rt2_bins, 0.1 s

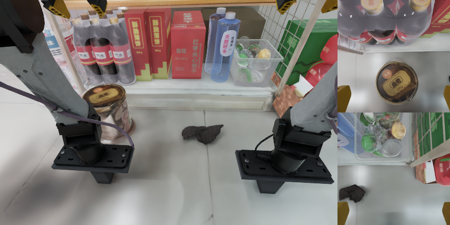R 270 -300 301, 46 -2 -89, -3 -100 1, 94. L 273 294 302, 46 0 -89, 1 -100 1, 94. Camera -264 5 410, 74 8 -67, 8 -100 -4

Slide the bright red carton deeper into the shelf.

0 128 128 128 128 128 128 0 129 119 124 127 120 128 37
